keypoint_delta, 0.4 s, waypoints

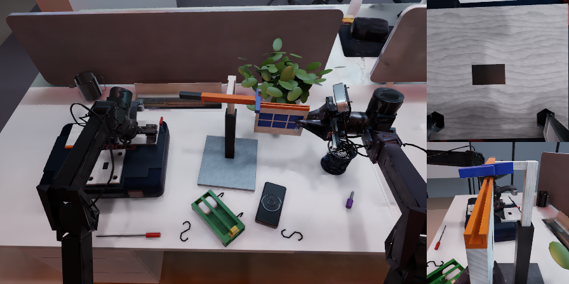R 203 520 468, -99 1 14, 14 0 99, 11. L -274 704 565, 0 92 39, 100 0 0, 81. Camera 815, -3 79 61, 100 3 0

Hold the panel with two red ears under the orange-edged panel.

R499498501501502509498501487 L500502501505500499496500499
